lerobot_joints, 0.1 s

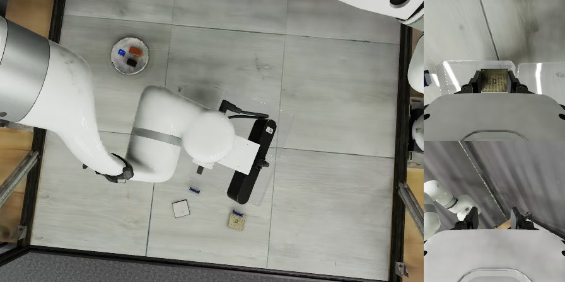R joints -6 -9 -8 20 2 -61 28, 147 -56 403, 30 96 -1, 83 -26 -50, 51. L joints -9 27 -1 65 -3 37 9, -91 19 34, 0 0 -100, 96 -29 0, 40. Camera -123 13 708, 7 1 -100, 10 -100 0
{"right_j1.pos": -5.6, "right_j2.pos": -9.3, "right_j3.pos": -8.1, "right_j4.pos": 20.4, "right_j5.pos": 1.9, "right_j6.pos": -61.4, "right_j7.pos": 27.9, "right_grip.pos": 57, "left_j1.pos": -9.2, "left_j2.pos": 26.8, "left_j3.pos": -1.0, "left_j4.pos": 64.6, "left_j5.pos": -2.6, "left_j6.pos": 37.0, "left_j7.pos": 9.0, "left_grip.pos": 45}

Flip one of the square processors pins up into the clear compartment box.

{"right_j1.pos": -5.6, "right_j2.pos": -9.3, "right_j3.pos": -8.1, "right_j4.pos": 20.4, "right_j5.pos": 1.9, "right_j6.pos": -61.4, "right_j7.pos": 27.9, "right_grip.pos": 59, "left_j1.pos": -9.2, "left_j2.pos": 26.8, "left_j3.pos": -1.0, "left_j4.pos": 64.6, "left_j5.pos": -2.6, "left_j6.pos": 37.0, "left_j7.pos": 9.0, "left_grip.pos": 61}
